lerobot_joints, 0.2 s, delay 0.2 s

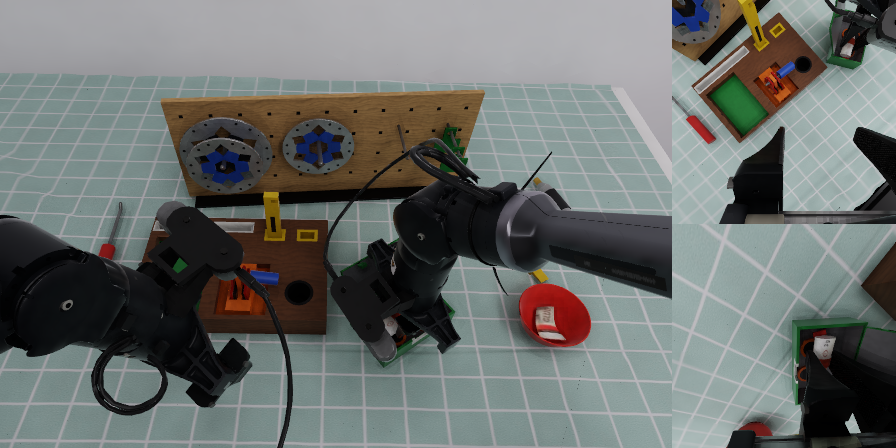R joints 38 113 -74 0 48 -85, 311 -60 23, 5 5 -100, 84 53 7, 21. L joints -35 72 -45 -4 43 12, 235 144 124, 30 -25 -92, -65 -76 -1, 87. Camera 34 32 551, 63 -2 -78, 0 -100 3
{"right_j1.pos": 38.2, "right_j2.pos": 112.9, "right_j3.pos": -74.2, "right_j4.pos": 0.1, "right_j5.pos": 48.5, "right_j6.pos": -85.3, "right_grip.pos": 21, "left_j1.pos": -35.1, "left_j2.pos": 71.6, "left_j3.pos": -44.8, "left_j4.pos": -3.9, "left_j5.pos": 42.9, "left_j6.pos": 11.5, "left_grip.pos": 87}

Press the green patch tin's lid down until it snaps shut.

{"right_j1.pos": 38.3, "right_j2.pos": 113.1, "right_j3.pos": -74.5, "right_j4.pos": 0.1, "right_j5.pos": 48.6, "right_j6.pos": -85.3, "right_grip.pos": 36, "left_j1.pos": -35.1, "left_j2.pos": 71.6, "left_j3.pos": -44.8, "left_j4.pos": -3.9, "left_j5.pos": 42.9, "left_j6.pos": 11.5, "left_grip.pos": 88}
